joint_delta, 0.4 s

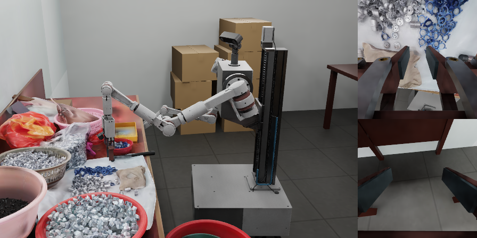R joints 112 -78 -87 -78 15 50 -7, 723 -398 -193, 77 0 -63, 0 -100 0, 77. L joints -153 -82 89 -64 -4 127 -19, 693 540 103, 1 1 -100, 41 -91 0, 28. Torso joints 344. Base. Head 32 38. Camera 372 2164 880, 0 -94 -34, -100 0 0

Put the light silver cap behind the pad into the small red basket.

L557594571440345487399499 B500500498 E499500
